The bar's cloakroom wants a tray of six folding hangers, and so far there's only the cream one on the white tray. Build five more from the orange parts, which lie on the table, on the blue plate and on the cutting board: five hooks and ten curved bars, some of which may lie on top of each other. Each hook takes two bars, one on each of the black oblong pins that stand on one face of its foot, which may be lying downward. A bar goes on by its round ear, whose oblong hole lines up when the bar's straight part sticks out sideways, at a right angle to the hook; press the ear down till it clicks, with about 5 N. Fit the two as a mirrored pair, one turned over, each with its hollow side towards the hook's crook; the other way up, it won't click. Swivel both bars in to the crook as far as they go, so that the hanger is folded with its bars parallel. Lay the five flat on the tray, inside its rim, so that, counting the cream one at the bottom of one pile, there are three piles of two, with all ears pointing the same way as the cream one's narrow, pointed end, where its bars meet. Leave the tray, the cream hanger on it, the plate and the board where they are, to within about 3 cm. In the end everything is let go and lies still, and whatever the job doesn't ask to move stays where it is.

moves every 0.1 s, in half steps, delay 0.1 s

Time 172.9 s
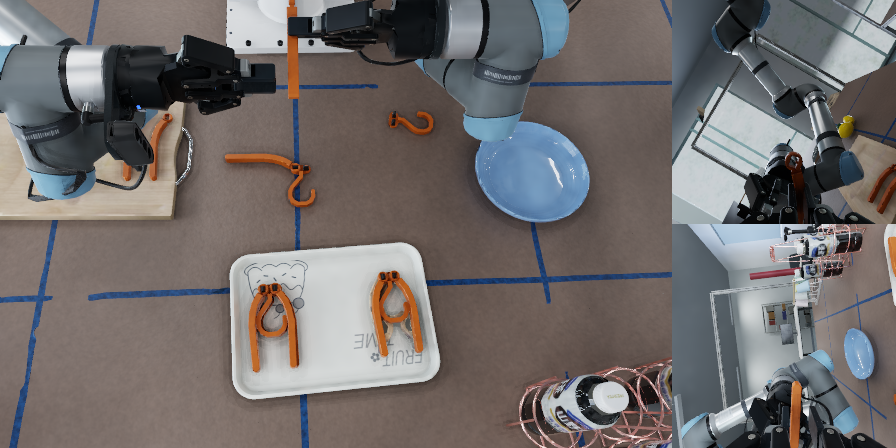C566 R486625356600503507497599512023 L493620373400502496499587550011

R428650541375472558500 L643570485559484438490
R443672547360462564500 L665600480582476415490
R451682553353446568500 L678620476597462400490
R455692559352434571500 L687634476604450390490
R454700561351418573500 L691638475603434385490
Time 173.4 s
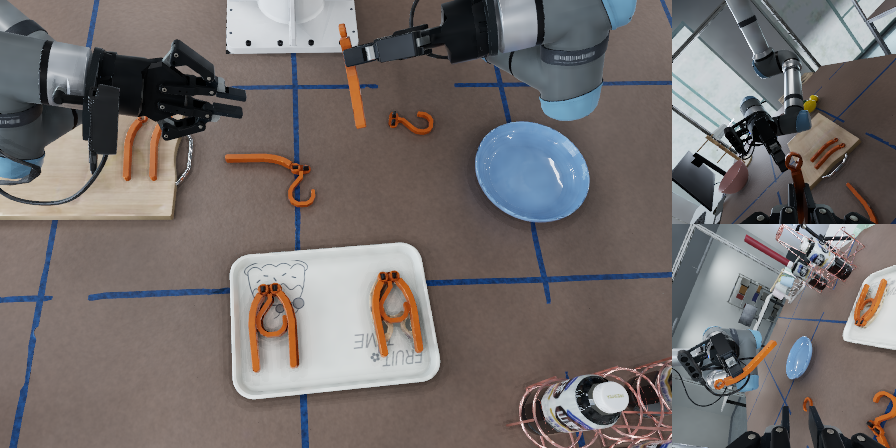C566 R476645361594533507473585455023 L513632370407536493519564575011

R453710565351402578500 L695640477598424383490
R450714566357390580500 L697640476587410383490
R448720565361382582500 L703642478575400380490
R454700556384394572500 L703640478563392379490
R459680550407408560500 L705638479553388377490
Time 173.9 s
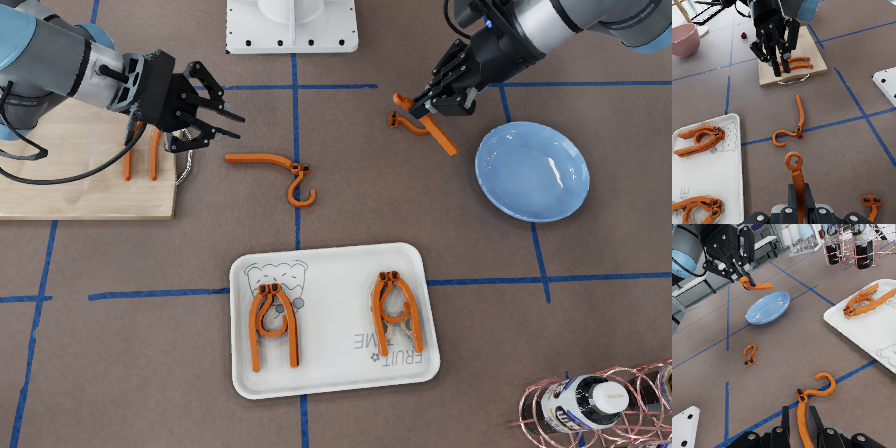C566 R472668367577564506477536410023 L538653366444583494508513599010

R466642540432428547500 L680618486540402391490
R474600530455450533500 L649594492530418409490
R482558521476470520500 L607562498520444437490
R490528513489484511500 L565534500512466462490
R496514509496492505500 L535516500507482479490
